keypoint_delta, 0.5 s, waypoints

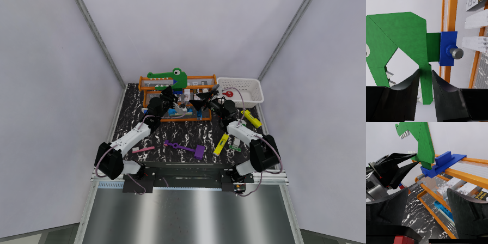R 61 651 524, -79 -22 57, 52 25 82, 77. L -78 628 568, 49 1 87, -2 100 0, 24. Camera 975, -1 87 49, 100 1 0

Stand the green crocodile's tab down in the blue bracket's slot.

R500500500502501504498499496 L498516502499474501498523501
